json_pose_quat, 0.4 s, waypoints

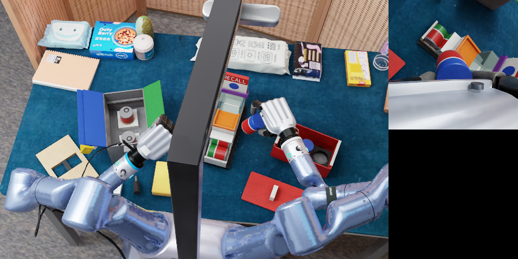R 386 -130 238, 16 52 -84, 78 45 43, 45, tips -23 73 136, -29 136 135, -29 83 76, -47 87 73, -63 88 64. L 310 93 275, 68 -47 -56, 13 -68 73, 28, tips 32 84 133, 38 131 132, 36 85 76, 53 87 71, 71 91 66. Camera -339 -48 1463, 48 7 -87, 15 -99 0
{"right": {"position": [0.386, -0.130, 0.238], "rotation": [0.051, -0.443, -0.850, -0.281], "gripper": 0.045, "thumb": [-0.023, 0.073, 0.136], "index": [-0.029, 0.136, 0.135], "middle": [-0.029, 0.083, 0.076], "ring": [-0.047, 0.087, 0.073], "little": [-0.063, 0.088, 0.064]}, "left": {"position": [0.310, 0.093, 0.275], "rotation": [0.348, 0.861, 0.202, 0.311], "gripper": 0.028, "thumb": [0.032, 0.084, 0.133], "index": [0.038, 0.131, 0.132], "middle": [0.036, 0.085, 0.076], "ring": [0.053, 0.087, 0.071], "little": [0.071, 0.091, 0.066]}}

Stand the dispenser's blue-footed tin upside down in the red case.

{"right": {"position": [0.399, -0.270, 0.181], "rotation": [0.000, -0.595, -0.791, -0.140], "gripper": 0.020}, "left": {"position": [0.268, 0.235, 0.253], "rotation": [0.264, 0.880, 0.298, 0.259], "gripper": 0.025}}
